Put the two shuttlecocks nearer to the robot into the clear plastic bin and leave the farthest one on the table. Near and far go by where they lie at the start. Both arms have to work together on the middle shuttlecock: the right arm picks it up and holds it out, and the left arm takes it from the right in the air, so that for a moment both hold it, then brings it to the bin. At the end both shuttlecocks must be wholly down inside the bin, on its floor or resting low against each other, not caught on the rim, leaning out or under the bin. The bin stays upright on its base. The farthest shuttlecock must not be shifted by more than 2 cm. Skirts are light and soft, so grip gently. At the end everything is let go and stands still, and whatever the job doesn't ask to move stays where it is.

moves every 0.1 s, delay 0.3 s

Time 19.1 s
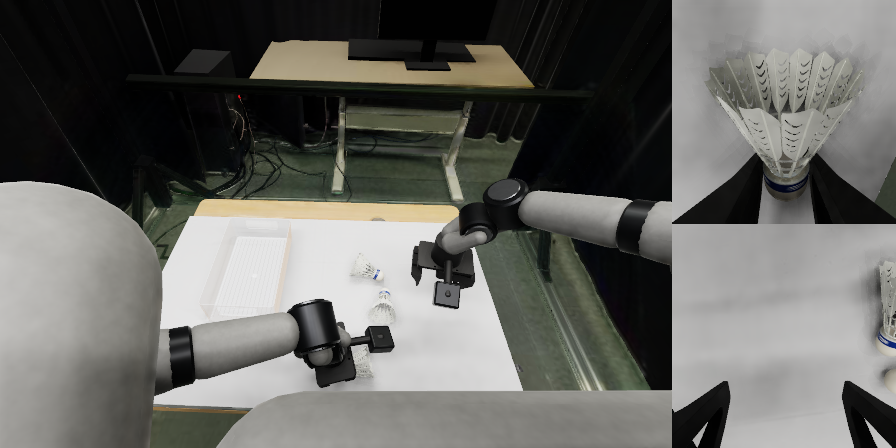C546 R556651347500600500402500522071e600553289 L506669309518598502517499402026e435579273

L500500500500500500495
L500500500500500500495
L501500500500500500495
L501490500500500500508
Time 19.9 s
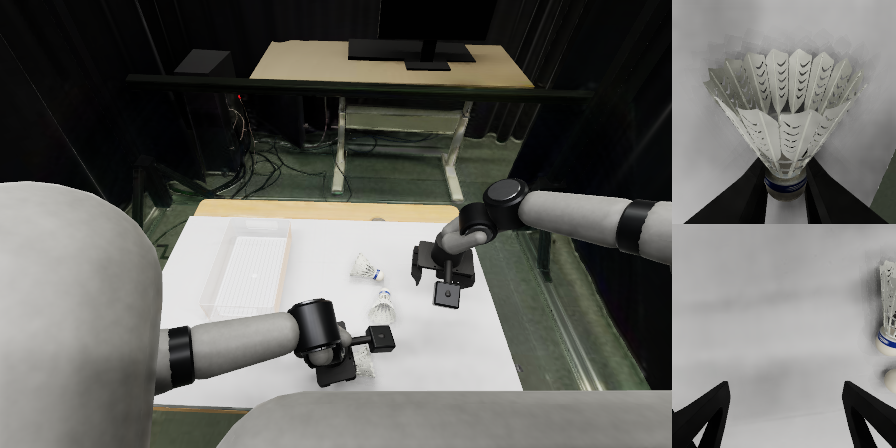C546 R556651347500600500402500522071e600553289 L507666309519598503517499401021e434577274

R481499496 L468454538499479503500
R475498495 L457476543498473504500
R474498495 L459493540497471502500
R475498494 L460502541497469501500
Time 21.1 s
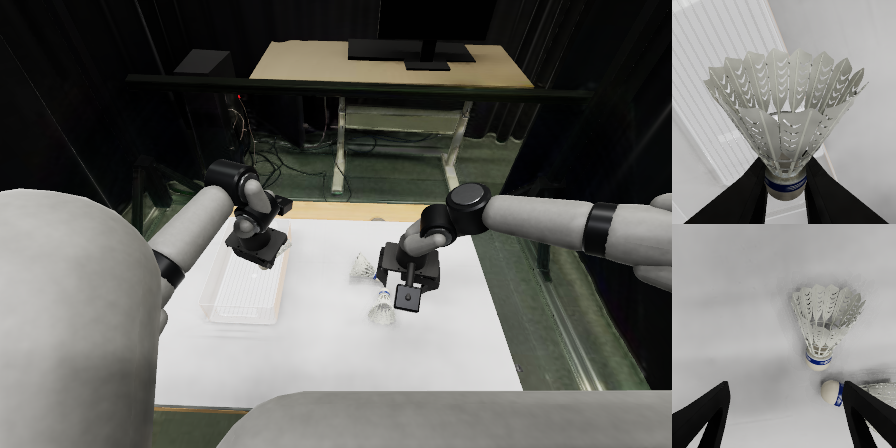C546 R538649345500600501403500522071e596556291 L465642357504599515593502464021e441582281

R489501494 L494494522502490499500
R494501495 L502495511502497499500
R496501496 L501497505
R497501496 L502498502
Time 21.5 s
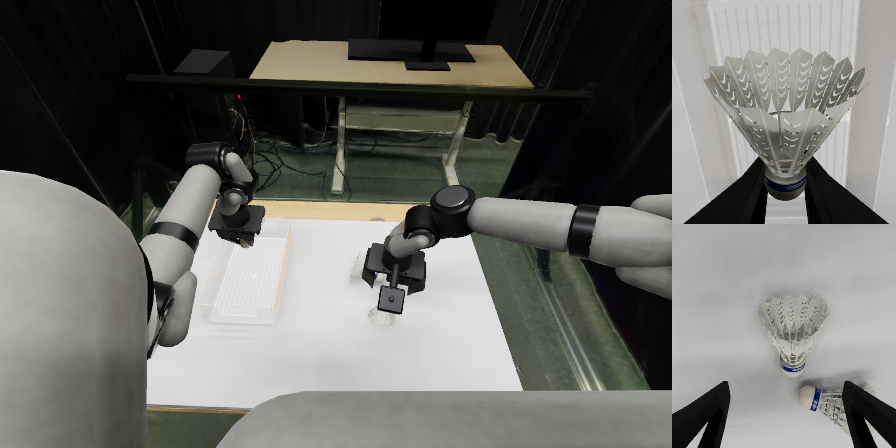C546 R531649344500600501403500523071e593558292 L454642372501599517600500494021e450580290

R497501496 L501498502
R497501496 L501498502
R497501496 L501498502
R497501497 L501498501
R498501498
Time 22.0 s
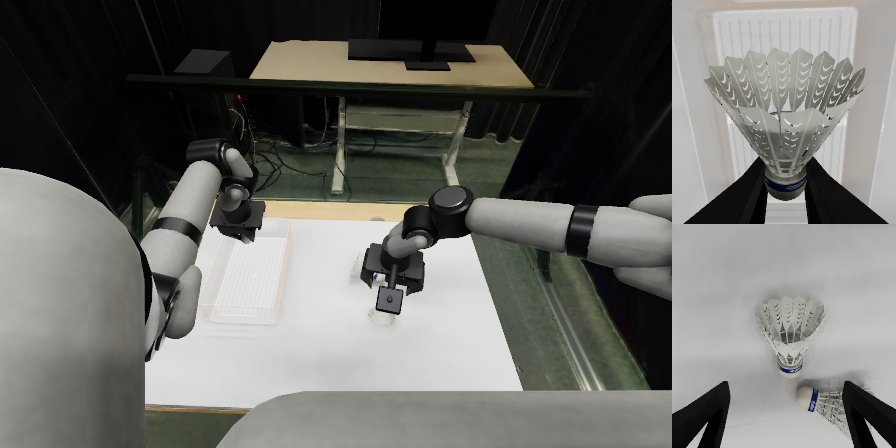C546 R531649343500600501403500523071e593558293 L454641373501598517600500494021e451579291

hold
hold
hold
R500506499 L501508501500499500500
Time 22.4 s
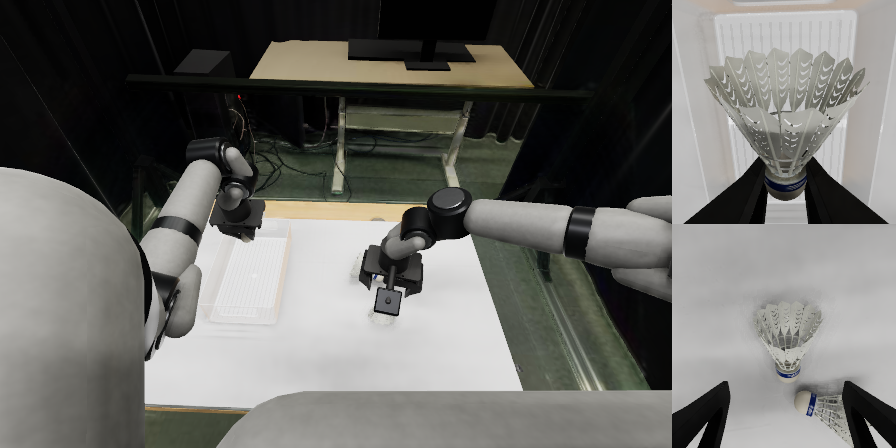C546 R530649343500600500403500523071e593559293 L454641373501598518600500494021e451579292

R499512498500499501500 L501515503
R499525499 L502531503500498501500
R501534501500498500500 L503541504
R500532499 L504542502
R497525500 L504537500
R498517504501500501495 L503523503e515496508
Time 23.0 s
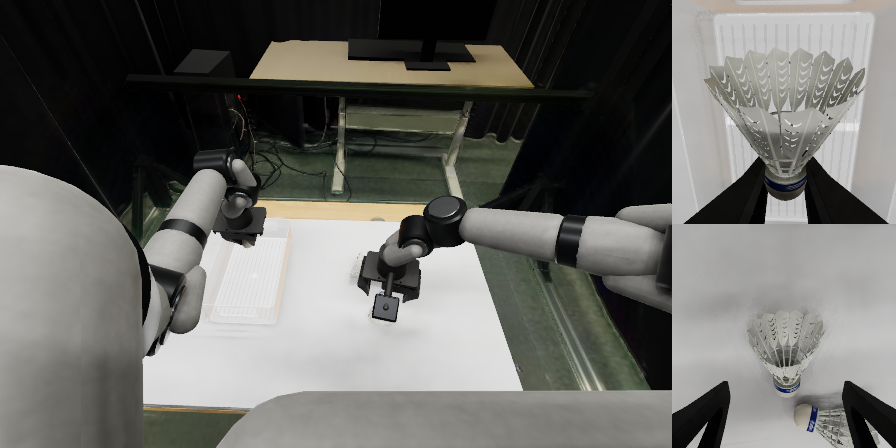C546 R531658342501600499403501523071e590562293 L453652374498598518600502497021e454578293

R500513504501500501495 L505516503e514496508
R500509502501499501495 L507510503
R500506503501499501495 L505508500
R501502503501499500495 L503502502
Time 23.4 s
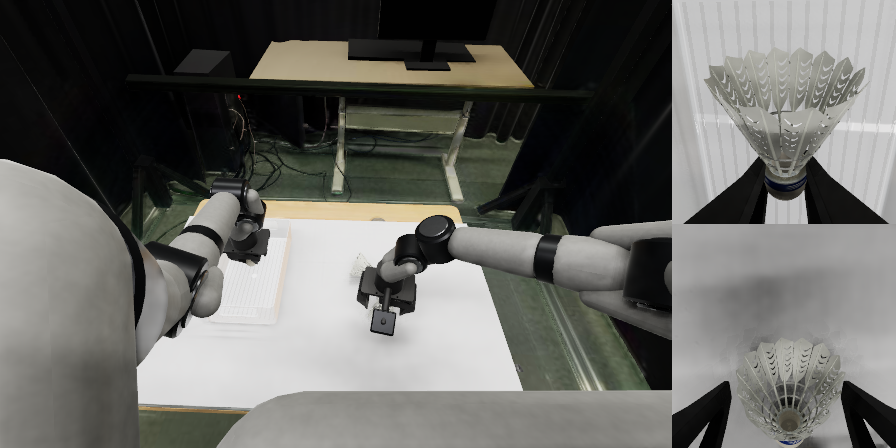C546 R530666341500600499403500523066e587567293 L453664374498598518600503497021e459576297

R501500503 L502499503
R501500503 L502498503
R501500503 L502499502
R502500503
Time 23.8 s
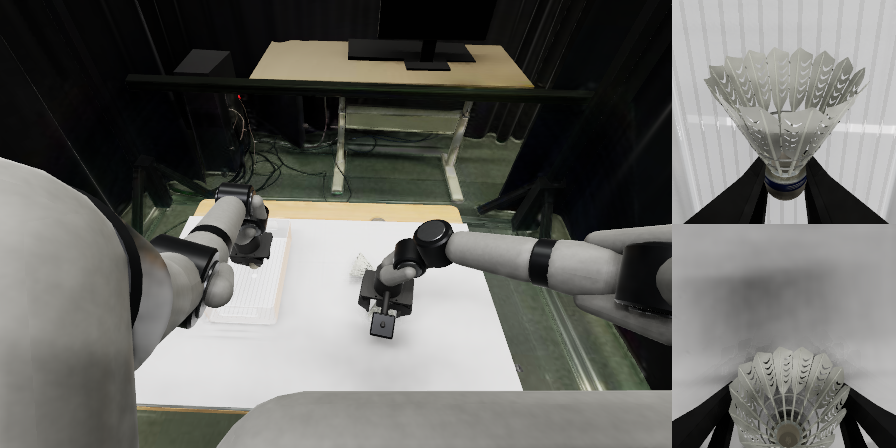C546 R529667341500600499403500522061e586568293 L454666374498598518600503497021e461575298

R502500502 L502500501
R501500502
R501499502
hold
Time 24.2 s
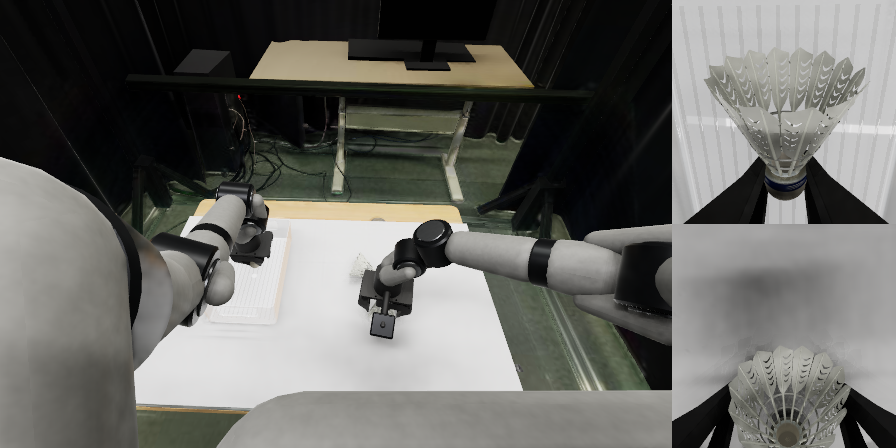C546 R530667341500600499402500522061e586568293 L454666374498598518600502497021e461574298

hold
hold
R500500500500500500495 L500500500500500500523
R500500500500501500495 L500500500500500500523
R500500500500500500495 L500500500500500500515
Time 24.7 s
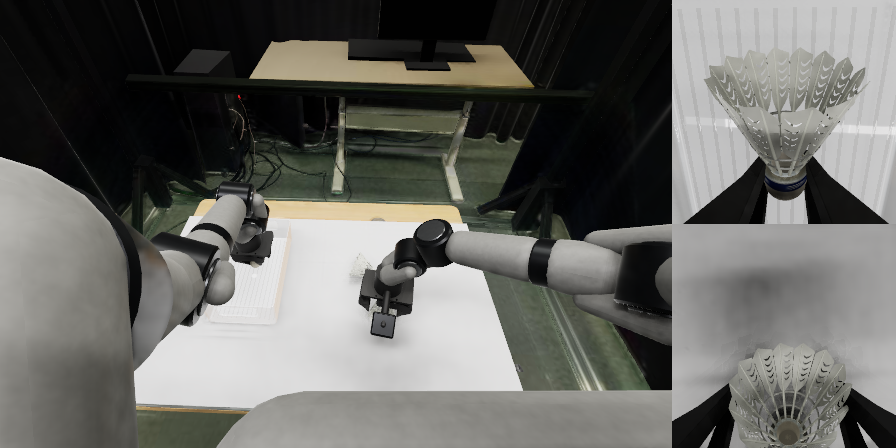C546 R530667341500600500402500522061e586568293 L454666374499598518600502497021e461574298

R500500500500500500495
R500500500500500500495
R500500500500500500495
R500500500500500500495
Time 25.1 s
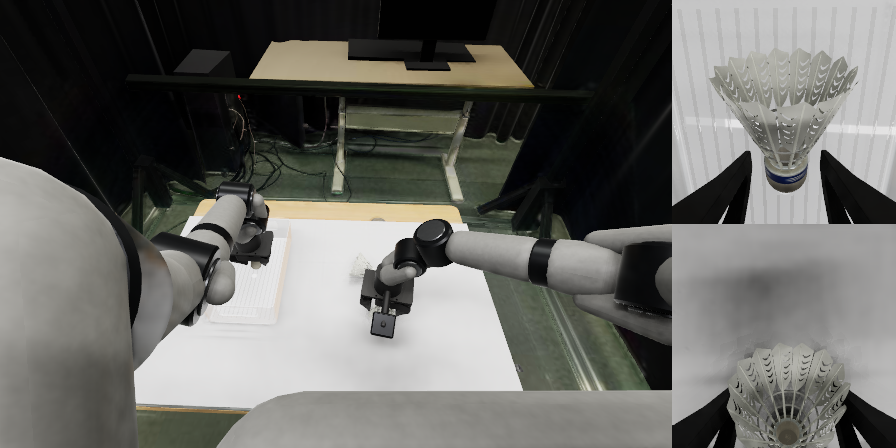C546 R530667342500600500402500522053e586568293 L454666374499598518600502497044e461574298

R500500500500500500495
R500491500500500500508 L500493500
R500482500 L500486500
R497460501501504503500 L497472498
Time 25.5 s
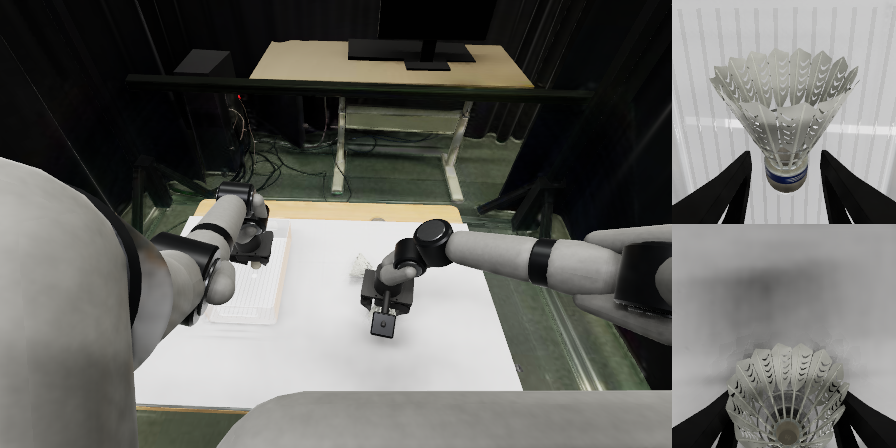C546 R530667342500600500402500522052e587568293 L454666374499598518600502497044e460575298

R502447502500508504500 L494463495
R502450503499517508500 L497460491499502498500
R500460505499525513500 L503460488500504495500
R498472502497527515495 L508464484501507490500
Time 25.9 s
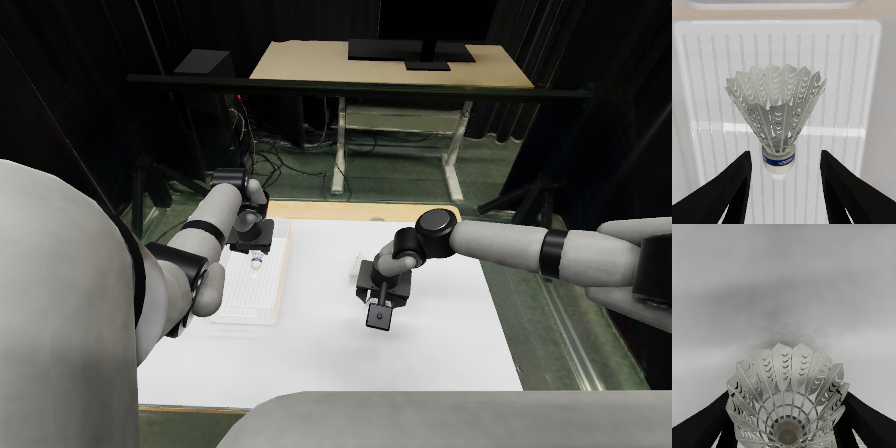C546 R526657342495600500403495523052e590564292 L456656377500598520600501497044e457576295

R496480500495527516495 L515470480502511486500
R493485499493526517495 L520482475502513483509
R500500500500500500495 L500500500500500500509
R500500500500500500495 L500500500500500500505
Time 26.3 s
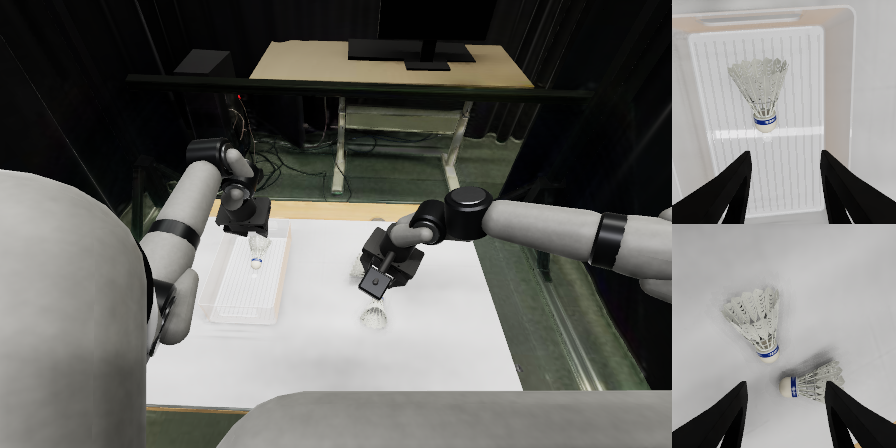C546 R524640345475597504421477557046e600558288 L461637373517596523598486486044e449580289

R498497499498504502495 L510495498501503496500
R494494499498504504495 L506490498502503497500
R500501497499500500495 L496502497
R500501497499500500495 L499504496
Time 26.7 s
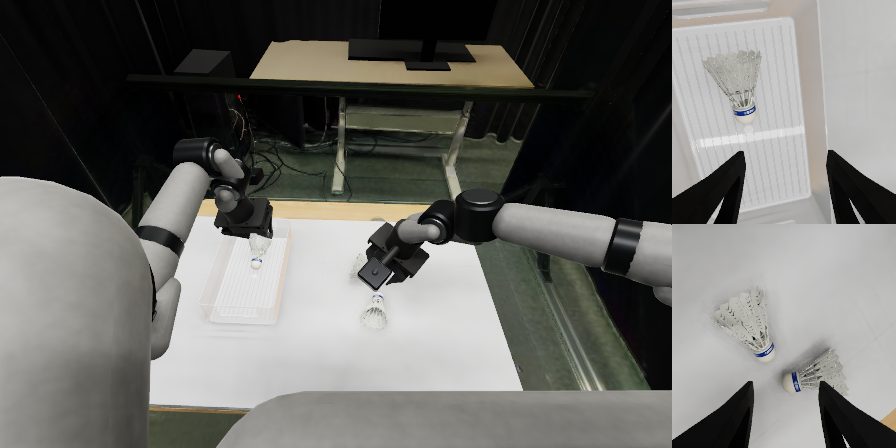C546 R523638346469595505428473564039e602559286 L465634372525594524596479481051e445580286

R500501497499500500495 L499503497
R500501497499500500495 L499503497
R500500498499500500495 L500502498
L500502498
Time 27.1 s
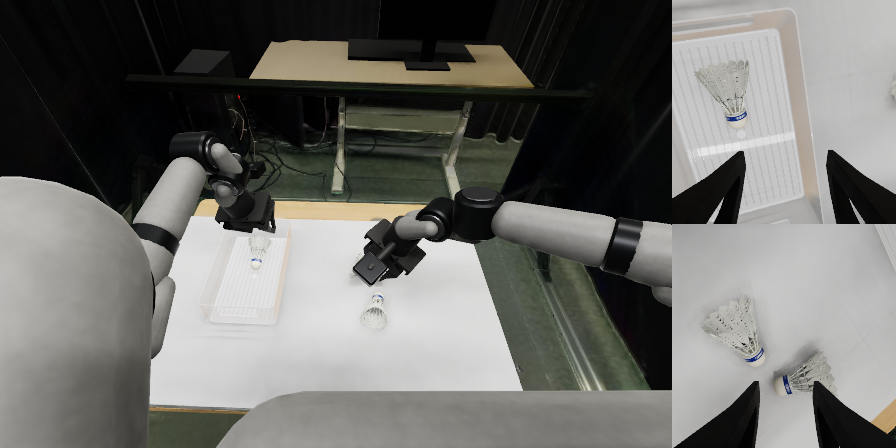C546 R523637346469595505428473564032e602559286 L464634372524594524596480481051e444580286

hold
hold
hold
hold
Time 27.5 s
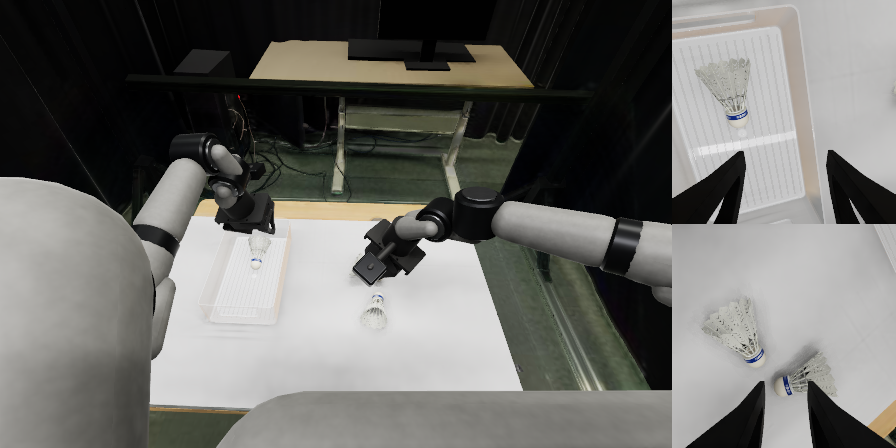C546 R523637346469595505428473564026e602559286 L464635372524594524596481481051e444580286

R502504497501496497540
R503507495502492494540
R505515490502482486532
R507519490503476481512
R501527490502474482500
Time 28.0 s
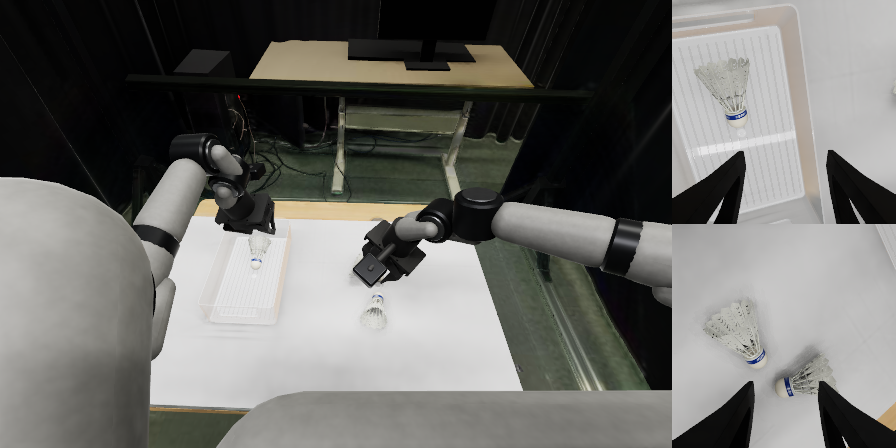C546 R524639344471596504425475562060e601559286 L464635372524594524596481481051e444580286

R500535491501475483500
R500542495500485490500
R496543498500494497500
R495535500500498500495
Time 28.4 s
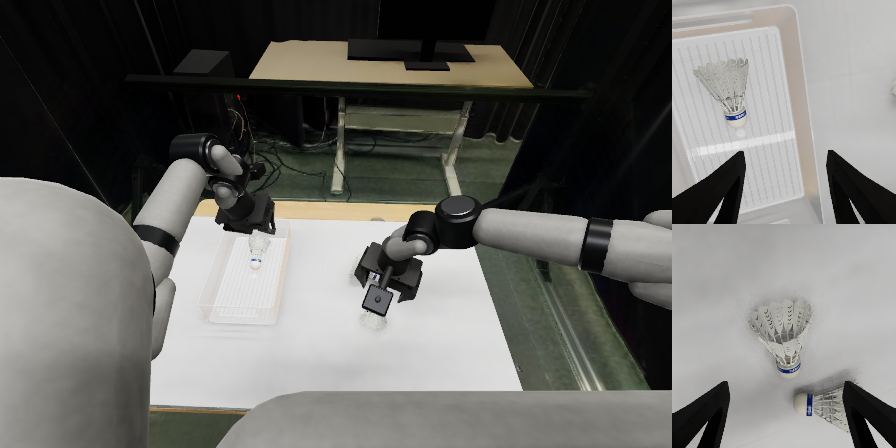C546 R528651340496600500406497533071e595561290 L464635372524594524596480481051e444580286

R494525499501499500495
R492513502501499501495
R494507503501499501495
R497503503501499501495
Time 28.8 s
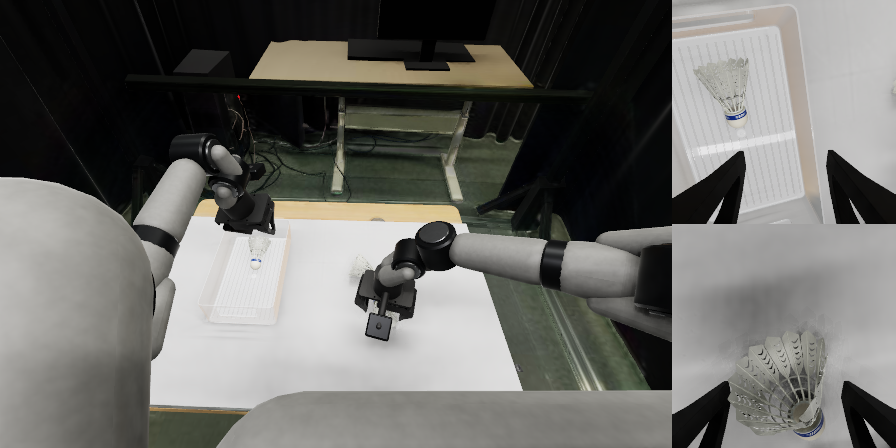C546 R528666338501600499404501528066e589568291 L464635371524594524596481481051e444580286

R496500502
R496499503
R496499503
R497500502
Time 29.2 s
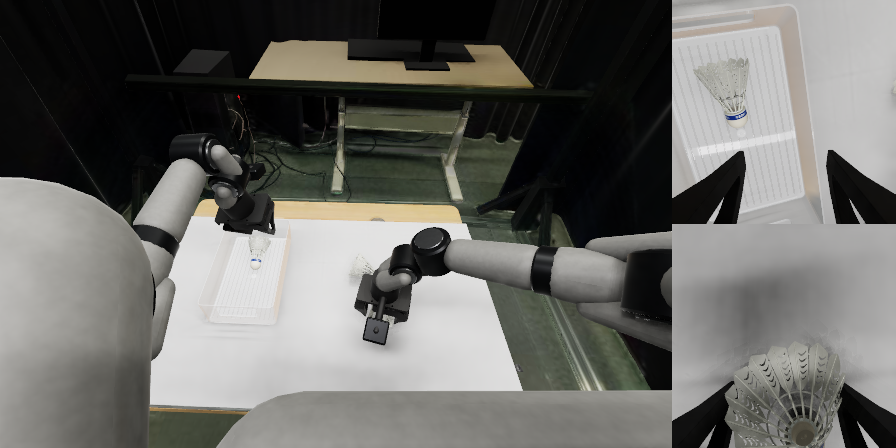C546 R528668338500600499404501528061e587569291 L464635371524594524596481481051e444580286

R497500501
hold
hold
hold
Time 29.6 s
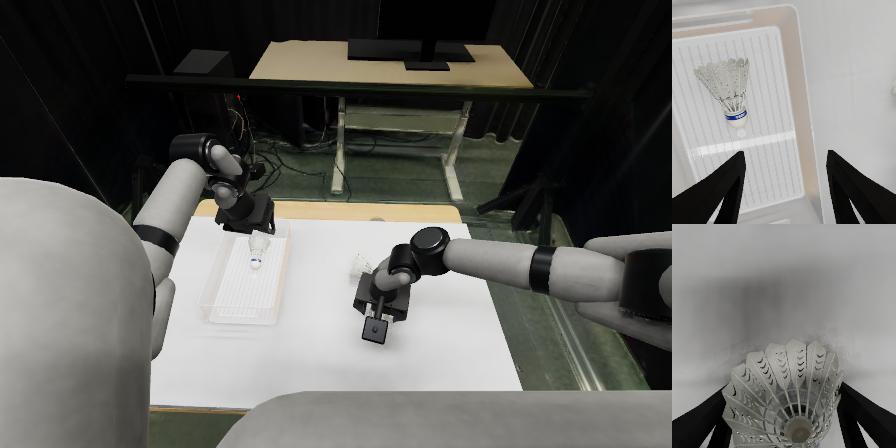C546 R527668339500600499404500528061e587570291 L464635371524594524596481481051e444580286

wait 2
R500499500500500500495
R500500500500500500495
R500500500500500500495
R500500500500500500495
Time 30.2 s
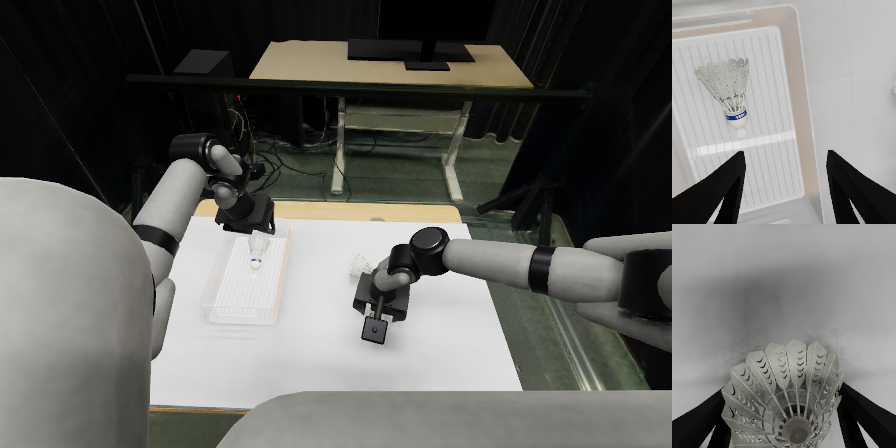C546 R527668339500600499404500527059e587570291 L464635371524594524596481481051e444580286

R500500500500500500495
R500500500500500500495
R500500500500500500495
R500500500500500500495
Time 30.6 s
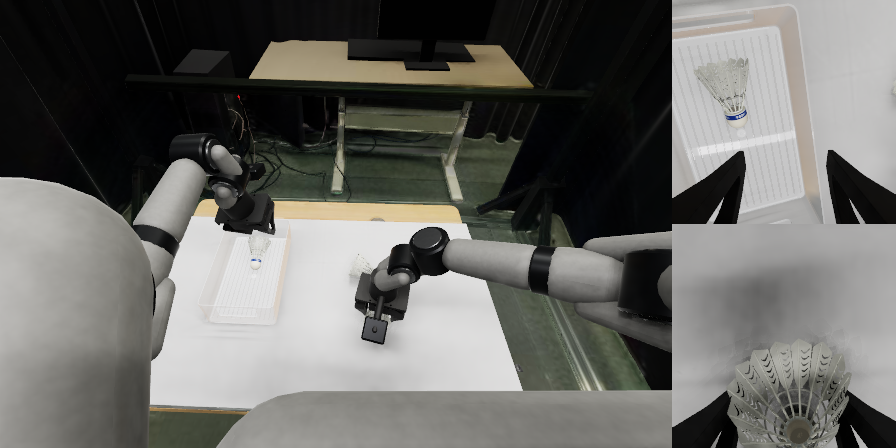C546 R527668339500600499404500527052e587570291 L464635371524594524596481481051e444580286

R500500500500500500508
hold
hold
hold
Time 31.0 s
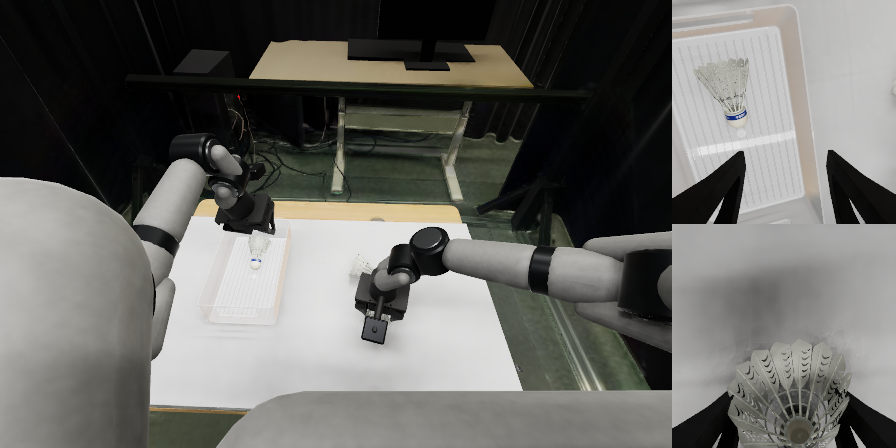C546 R527668339500600499404500527052e587570291 L464635371524594524596481481051e444580286

R500491500 L503499498500502498500
R500482500 L505498496501503496500
R499461501501504502500 L510498492502506492500
R504447503501508503500 L515497491504508489500
R504449506500516508500 L515500486504509488500
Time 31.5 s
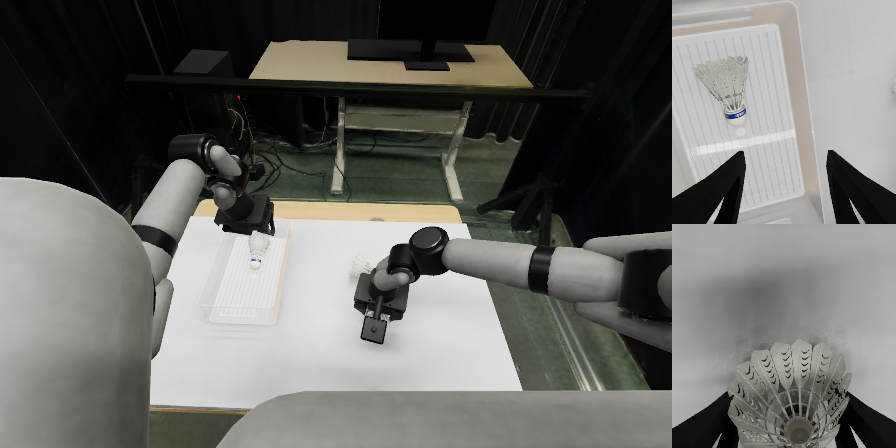C546 R524665338498600500403498526052e589568291 L464634370526594523596479480051e442580284

R502458507499524512500 L515500485504508488500e475489483
R501470506497527515500 L516500484504508488500e476488483
R497478503495526517500 L514498485505508488500
R496484501493526517500 L514496488507508488500
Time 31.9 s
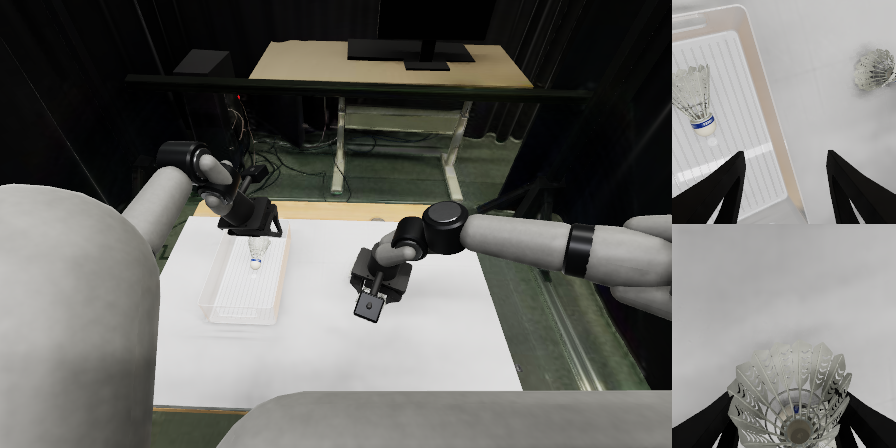C546 R523645341486599502412486545052e596562289 L471633367545586525587464467051e435578279

R495485501492525517500 L516499485506509487500
R495486502491525517500 L516500484506508487500
R495487503489524517500 L514500485506508488500
R494489502487523517500 L516500484507507488500
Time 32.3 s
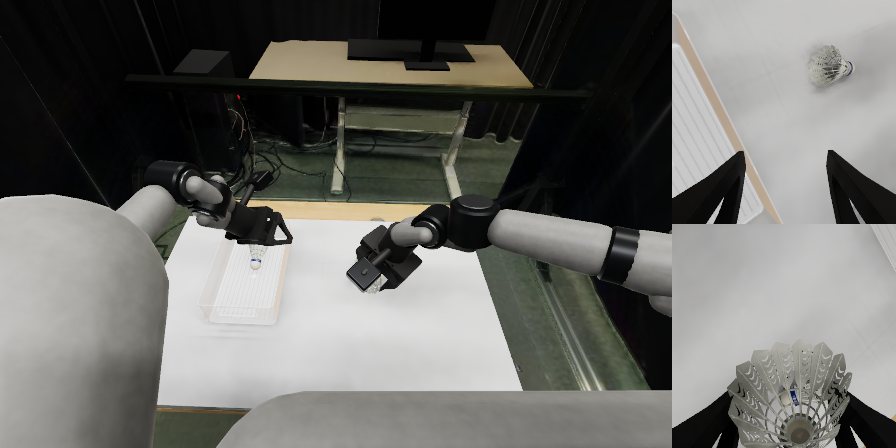C546 R520637343463593504439472574052e603562284 L478631362562574526576453454051e428576272

R494490502487523518500 L515499486508507489500
R493491501485522518500 L516499485508507488500
R494492500484520518500 L515500485508506488500
R493492501483519518500 L514499486508506488500
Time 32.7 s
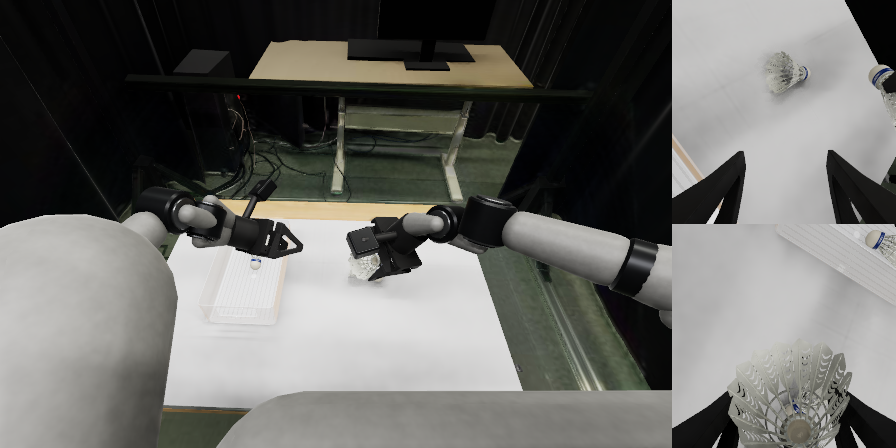C546 R517631346442581507474473593052e605566279 L484630356576559526561446442051e425578265

R492491501482518519500 L515499485508506488500
R491492502480517519500 L516498485509505488500
R491493502479516519500 L516498485510505488500
R489492503479514519500 L516500484510505488500
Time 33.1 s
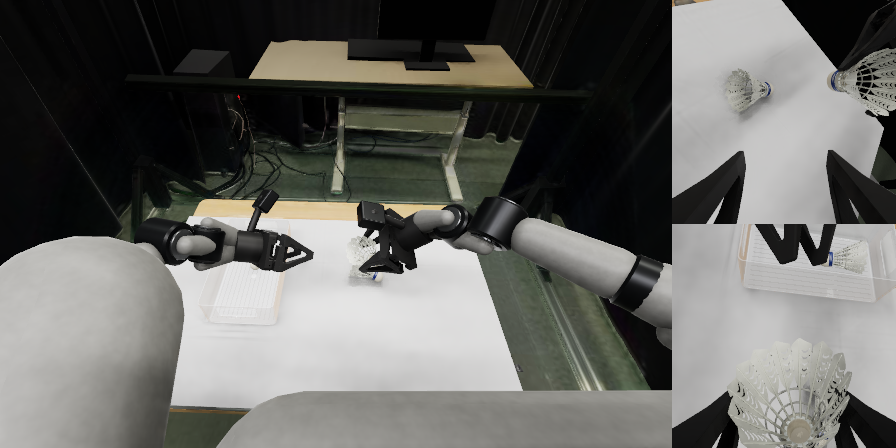C546 R515627348425566509507493600052e605573276 L491629351587541525546444432051e424581259

R491492502478513519500 L516499486509504488500
R491492502480510518500 L516498488508503489500
R492493502482508516500 L515497489508502490500
R493495500486505511500 L510499492506501493500
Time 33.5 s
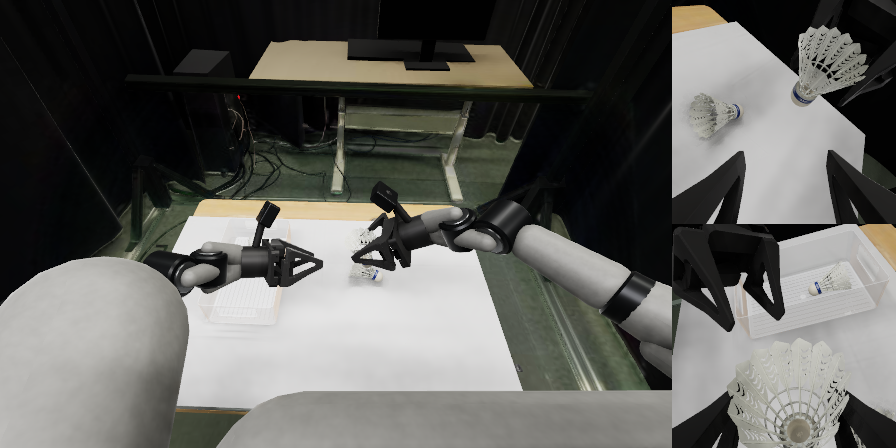C546 R512623350412547511525525593052e603579273 L497628345594522524533447422051e426586253

R495496498491503508500 L506501495504501495500
R496497499496501504500 L502500498502501498500
R499499499
R499498498
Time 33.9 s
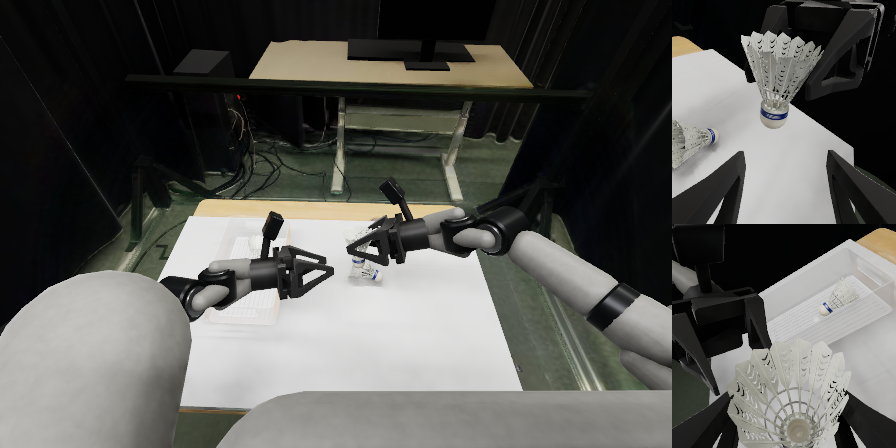C546 R510621351407534511527546585052e600584272 L501627342597510524526450417051e428590250

R499498498
R499498498
hold
hold
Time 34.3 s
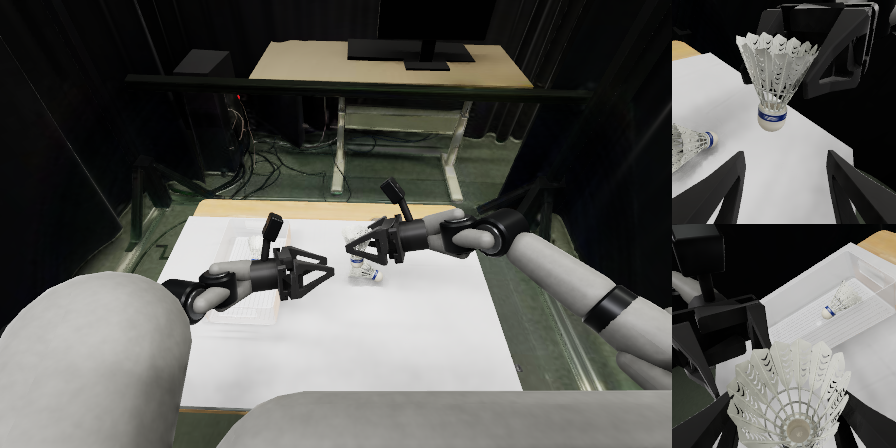C546 R510622351406533511527547584052e600584272 L501627342597510524525451417051e428590250

hold
hold
L505501503502500499500
L509503505504499498500
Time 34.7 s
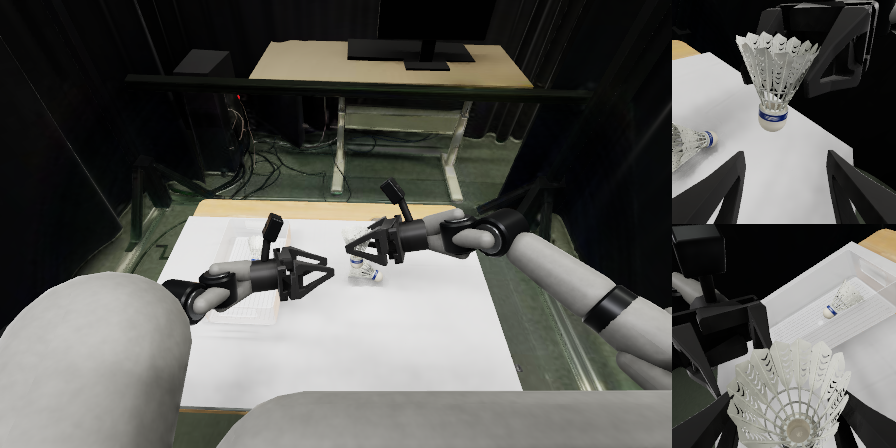C546 R509622351406533511527548584052e600584272 L501627342597510523525451417051e429591250

L517504510507498497500
L525506511509499497500
L529504511506500497495
L528499512504500498495
L521496510503499499495
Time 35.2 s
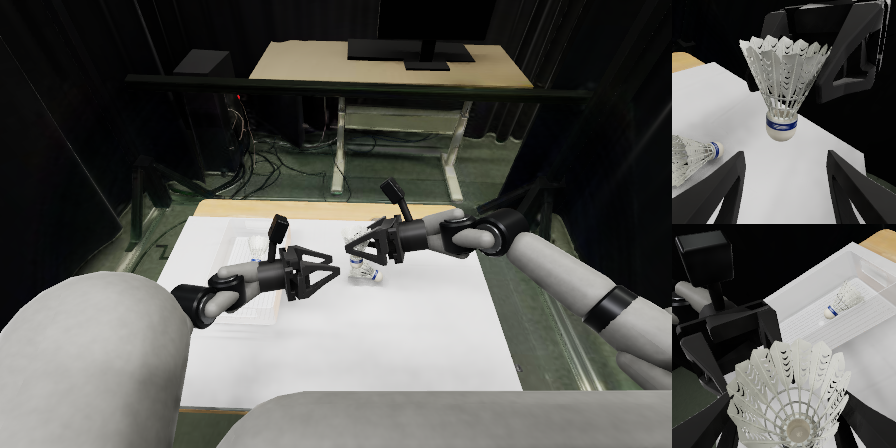C546 R509621351406533511527548584052e600584272 L506630345596505526526457413051e434595251

L515497508502499500495
L509500505500499501495
L506499504500499501495
L503499503500500500495
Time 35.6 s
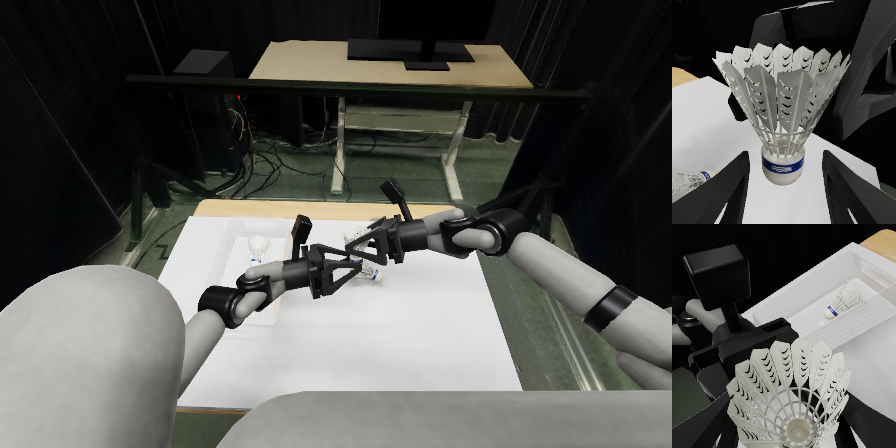C546 R509621351406533511527548584052e600584272 L515630348597502526524460412043e440598253

L502500501500500500495
L502500501500500500495
L502500500500500500495
L502500500500500500495
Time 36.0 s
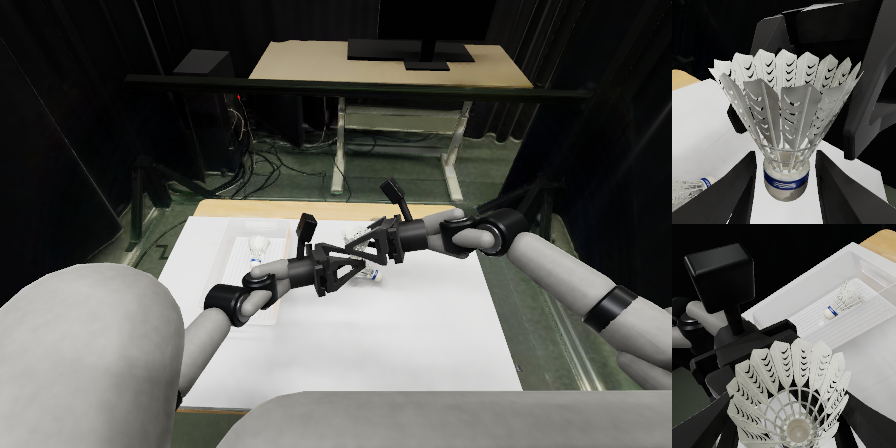C546 R509621351406533511527548584052e600584272 L516630349596502527525460412036e441599254

L501500501500500500495
L500500501500500501495
L500500500500500501495
L500499500500500500495
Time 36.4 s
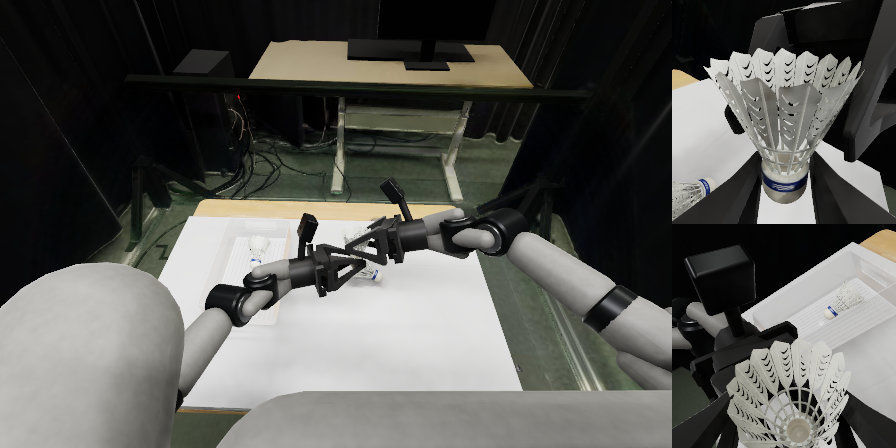C546 R509621351406533511527548584052e600584272 L517630349596502526525460412028e441599254

L500500500500500500495
L500500500500500500495
L500499500500500500495
L500499500500500500508
